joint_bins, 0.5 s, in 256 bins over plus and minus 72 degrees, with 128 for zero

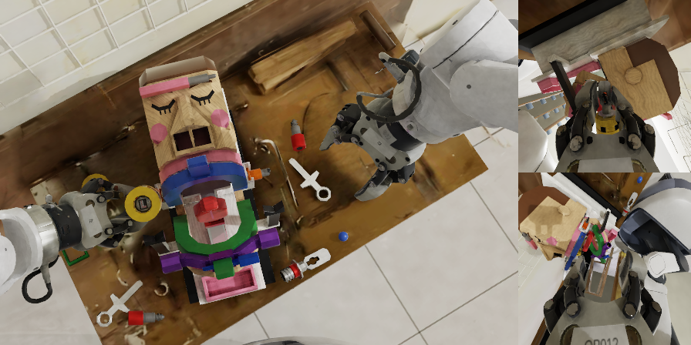R joints 14 -33 -34 -109 121 52 -8, 363 -154 320, -2 42 -91, -83 -52 -22, 64. L joints 35 -51 17 -70 -110 12 -26, 420 111 168, 22 -77 -59, 93 -2 38, 22. Camera 175 1 1114, 25 -6 -97, -25 -97 0

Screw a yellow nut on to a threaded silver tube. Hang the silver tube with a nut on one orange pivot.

128 128 128 128 128 128 128 130 139 131 123 122 152 92 133 17
